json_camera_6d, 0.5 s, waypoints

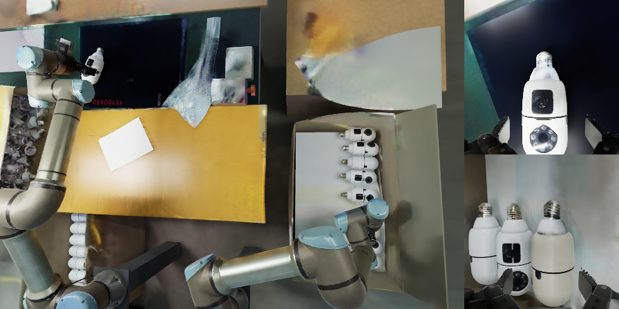R 618 350 1402, 25 48 84, 8 -88 47, 79. L -606 -362 1277, 14 -18 97, 93 37 -7, 88. Camera 1192, -19 -6 -98
{"right": {"position": [0.618, 0.350, 1.402], "rotation": [-0.965, 0.047, 0.259, 0.085, -0.877, 0.473], "gripper": 0.079}, "left": {"position": [-0.606, -0.362, 1.277], "rotation": [0.345, -0.912, -0.220, 0.928, 0.367, -0.065], "gripper": 0.088}}

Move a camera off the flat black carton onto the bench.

{"right": {"position": [0.618, 0.350, 1.402], "rotation": [-0.965, 0.047, 0.258, 0.084, -0.876, 0.474], "gripper": 0.079}, "left": {"position": [-0.600, -0.372, 1.332], "rotation": [0.339, -0.916, -0.216, 0.930, 0.360, -0.066], "gripper": 0.088}}
